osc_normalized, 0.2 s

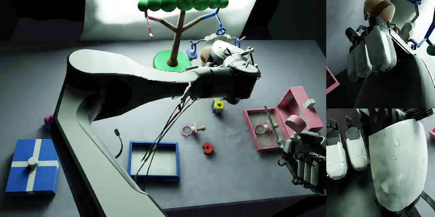R 261 -177 165, 75 63 21, 58 -78 25, 9, tips 16 89 75, 15 53 79, 21 74 13, 40 72 5, 56 71 -7. L 458 -62 110, -6 -34 -94, 98 -19 1, 58, tips 23 -112 81, 26 -28 83, 20 -73 15, 36 -72 4, 53 -71 -8. Camera -5 209 702, 54 -14 -83, -9 -99 11

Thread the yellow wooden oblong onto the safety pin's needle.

[0.000, 0.000, 0.000, 0.000, 0.000, 0.000, 1.00, 0.000, 0.000, 0.000, 0.000, 0.000, 0.000, 0.000, 0.000, 0.000, 0.000, 0.000, 0.000, 0.000, 0.000, 0.000, -0.005, 0.001, -0.015, 0.000, 0.006, -0.003, -0.36, 0.000, 0.000, 0.000, 0.000, 0.000, 0.000, 0.000, 0.000, 0.000, 0.000, 0.000, 0.000, 0.000, 0.000, 0.000]
